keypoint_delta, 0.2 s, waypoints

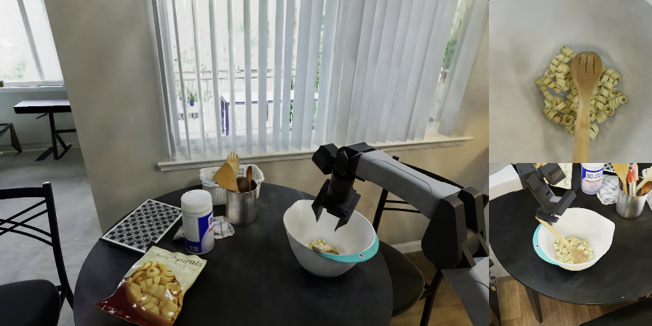R 239 499 692, 9 89 44, 82 18 -54, 53. Camera 723, 0 41 91, 100 0 0

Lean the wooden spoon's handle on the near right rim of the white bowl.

R498518499505510488513501482
